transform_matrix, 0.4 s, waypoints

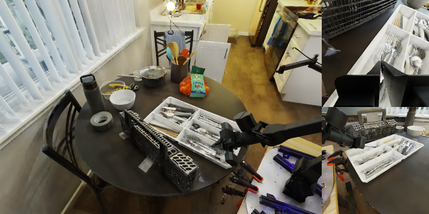R 329 42 71, 69 30 -66, 54 -82 18, 1. Camera 191 550 721, 51 -56 -65, -75 -66 -2
matrix: 0.489 0.537 0.688 0.329 0.478 -0.824 0.303 0.042 0.730 0.180 -0.659 0.071; gripper: 0.001

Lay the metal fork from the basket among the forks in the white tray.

matrix: 0.499 0.538 0.679 0.326 0.479 -0.825 0.301 0.038 0.722 0.175 -0.670 0.059; gripper: 0.000
